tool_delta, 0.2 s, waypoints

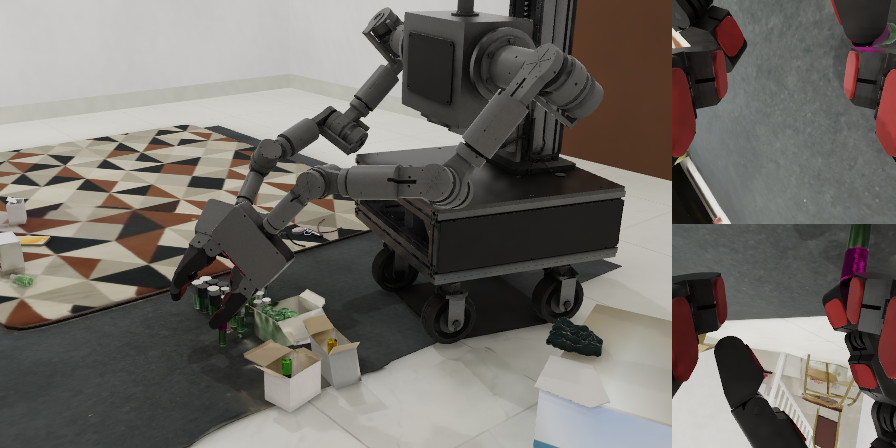R -337 819 1694, -27 55 -79, 96 23 -17, 106. L -332 805 1663, -62 74 27, 64 67 -37, 106. Camera 947, 0 34 94, 100 0 0

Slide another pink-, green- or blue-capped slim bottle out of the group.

R500499502500500500500 L501501501500500498499
